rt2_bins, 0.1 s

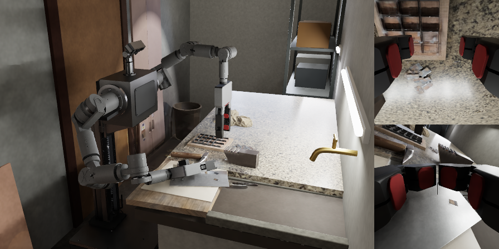R 520 -248 49, 31 92 -25, 89 -19 41, 2. L 487 182 57, 3 0 -100, 12 99 1, 106. Camera 936 -1679 798, -32 88 -34, 94 34 0

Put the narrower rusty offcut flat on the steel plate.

0 128 128 131 128 128 128 185 128 128 128 128 128 128 1
